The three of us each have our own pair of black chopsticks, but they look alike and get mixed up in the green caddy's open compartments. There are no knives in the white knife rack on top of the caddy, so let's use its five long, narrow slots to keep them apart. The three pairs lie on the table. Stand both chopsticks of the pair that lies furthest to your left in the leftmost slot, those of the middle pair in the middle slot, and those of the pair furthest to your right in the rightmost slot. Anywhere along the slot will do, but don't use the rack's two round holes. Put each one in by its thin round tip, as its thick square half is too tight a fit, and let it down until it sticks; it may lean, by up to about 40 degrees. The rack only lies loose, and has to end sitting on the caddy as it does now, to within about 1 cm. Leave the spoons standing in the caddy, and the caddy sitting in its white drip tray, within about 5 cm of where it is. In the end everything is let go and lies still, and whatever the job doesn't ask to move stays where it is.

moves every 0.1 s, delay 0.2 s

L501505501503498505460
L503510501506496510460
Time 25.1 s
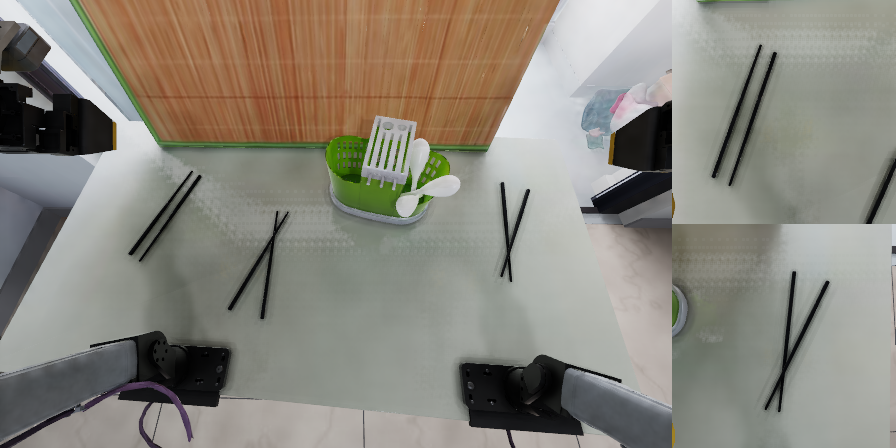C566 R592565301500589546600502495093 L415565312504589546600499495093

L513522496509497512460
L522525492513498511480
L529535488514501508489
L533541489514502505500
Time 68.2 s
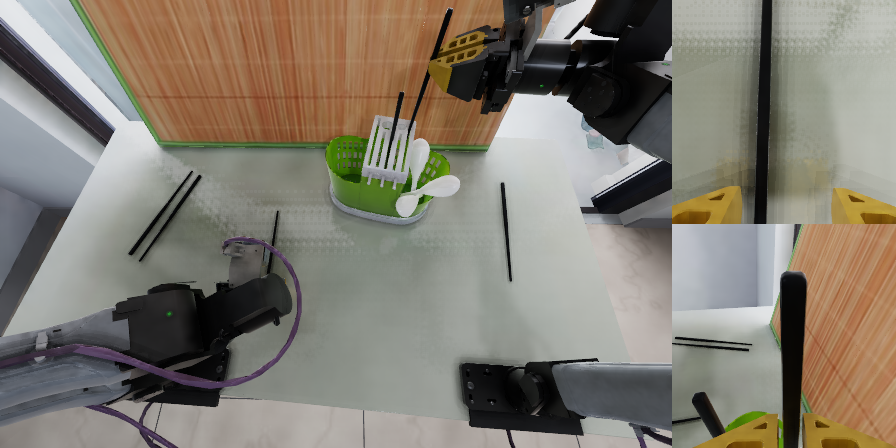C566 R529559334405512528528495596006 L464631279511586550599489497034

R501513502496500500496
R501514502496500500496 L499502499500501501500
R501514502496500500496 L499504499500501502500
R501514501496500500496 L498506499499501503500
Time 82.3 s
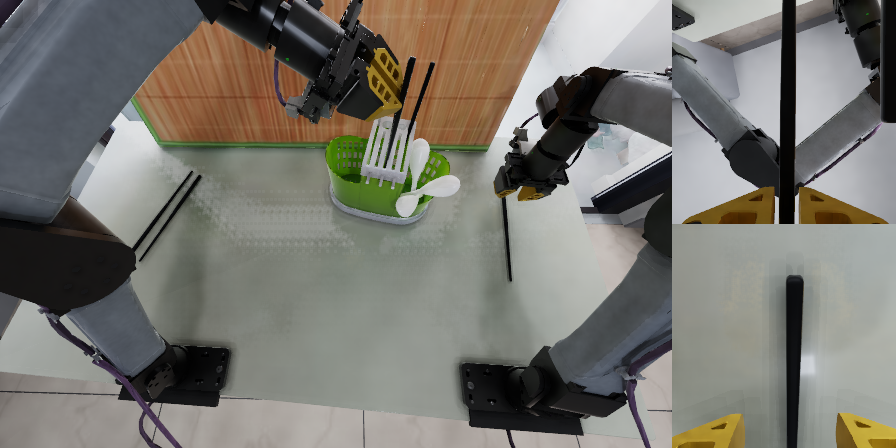C566 R594632325497599489598501483034 L519557313585549480534479592006

L505510502496501501496
L504510502496501501496
L504510502496501501496
L504510502496501501496
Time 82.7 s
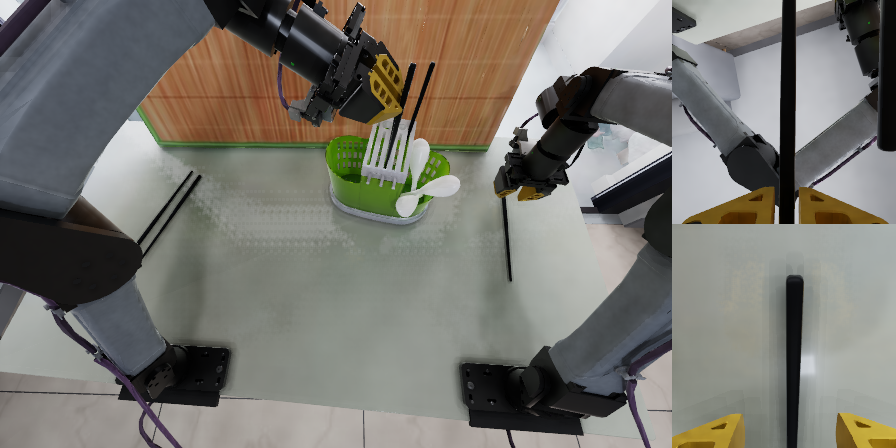C566 R594632325497599489598501483034 L520560314584549479534481592006

L504510502496501501496
L504510502496501501496
L504510502496501501496
L503510501496501501496
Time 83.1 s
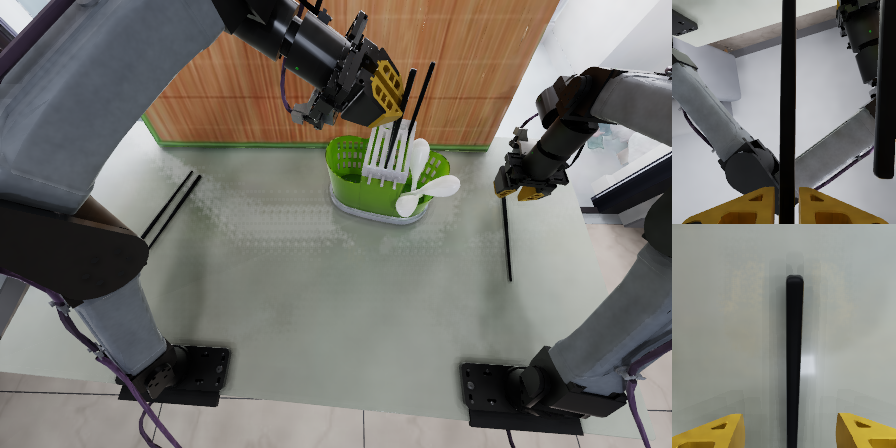C566 R594632325497599489598501483034 L520562315584550478534483592006

R500502500 L503510501496501501496
R500503500 L503510502496501501496
R501505499499500500500 L503512502495501502496
R501506499 L503513502495501502496
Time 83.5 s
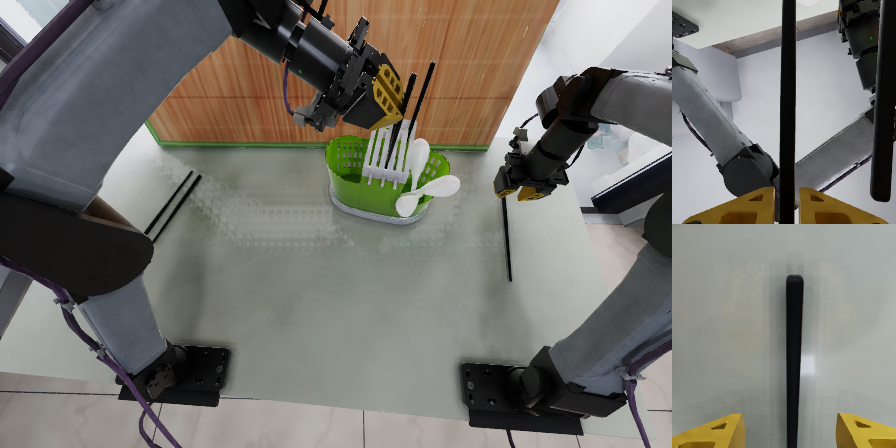C566 R594632325497599488598501483034 L520564315583551477535485593006

R501507500498500500500 L502511501496501501496
R501507500 L502508500496501501496
R502507500498501500500 L501509500496501501496
R501506501 L502511501495501501496
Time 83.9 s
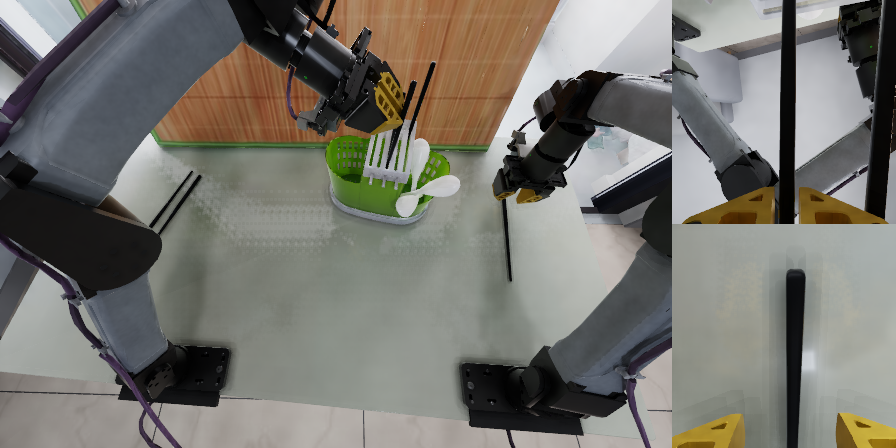C566 R594634324497599486598501483034 L521566316582551476535487593006

R501506501499500500500 L502512501495501502496
R501507500499500500500 L502514501495501502496
R501508500498500500500 L501511500495501501496
R501508500 L500507499496501501496
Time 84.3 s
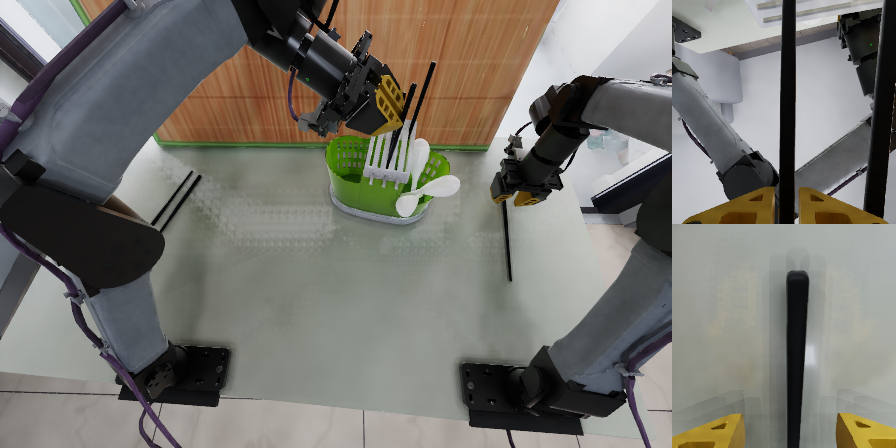C566 R594636324496599484598501483034 L522569317582552475535489593006

R501509500498501501500 L500507499496501501496
R501508500 L500507499496501501496
R501508500498500500500 L500507499496501501496
R500500500500500500500 L500500500500500500496
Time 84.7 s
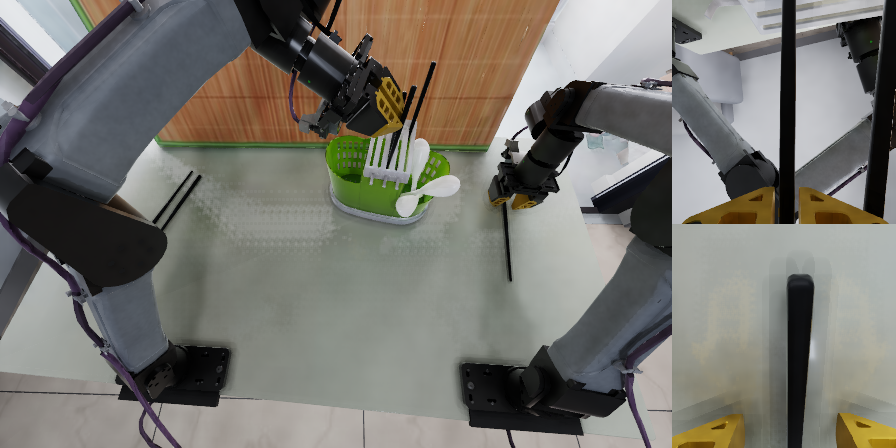C566 R594638323496598482598501483034 L522569317582552475535489593006

hold
R500499500
R500498500
R500498501
R500497501
R500496501
R500495501
R500495501
R500497501499500500466 L500500500500500500530
R500499500499500500466 L500500500500500500530
R500499501499500500486 L500500500500500500521
R501499502
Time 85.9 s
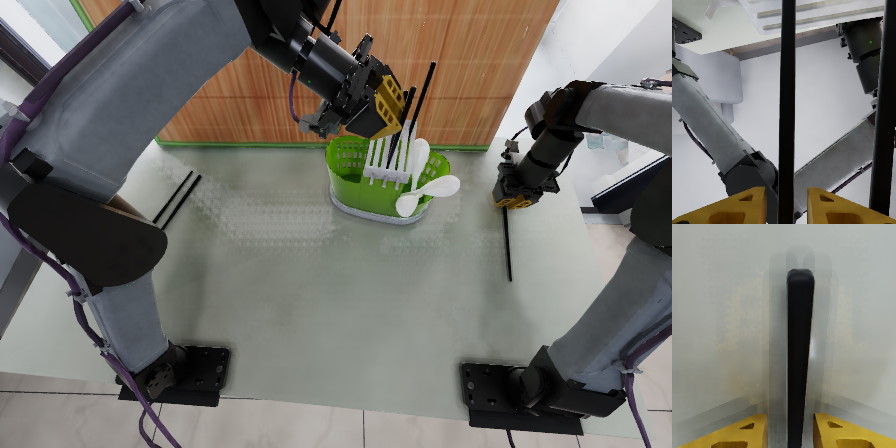C566 R593638322496598481598501483006 L522569317582552475535489593034

R501499502 L491500503499498501500
R501499502 L482501506498496502500
R500497503 L464510511500493506500
R500495504501500500496 L447517516503491511500
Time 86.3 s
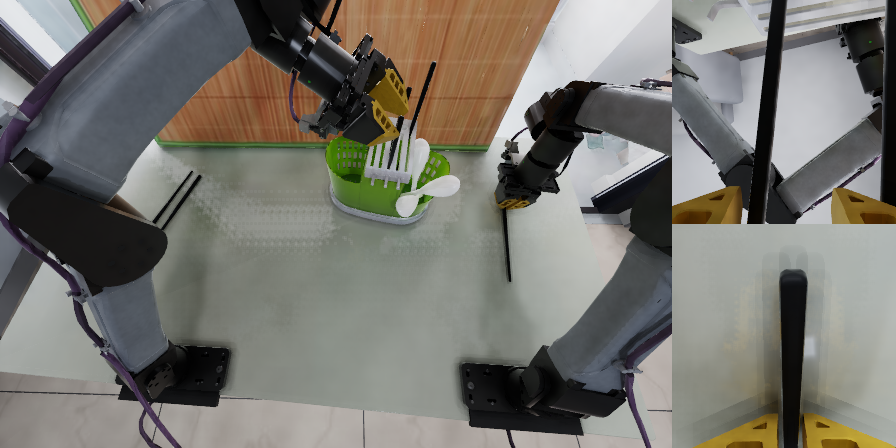C566 R593638322496598480598501483006 L521569317582552475535489593034

R500485502 L432522518512494514500
R500475500500500501496 L427523517519500516500
R492459499504497506496 L425529511524509518500
R485444500509494511496 L424534508526516520500
